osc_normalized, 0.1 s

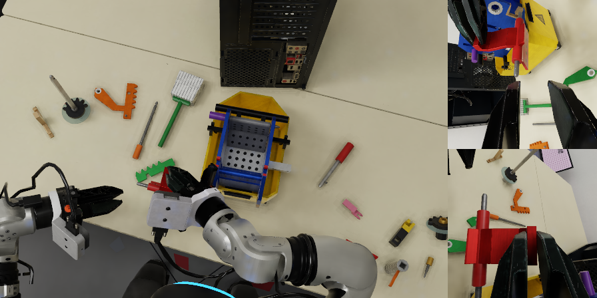R 258 117 197, 46 78 -42, 73 -6 68, 8. L 199 200 159, 54 -76 -36, -48 7 -87, 24. Camera 81 -28 942, 31 10 -95, 30 -96 0

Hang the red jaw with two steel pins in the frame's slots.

[-0.007, -0.059, 0.070, 0.046, 0.032, -0.011, 1.00, -0.009, -0.012, -0.003, -0.014, 0.056, -0.008, 0.42]
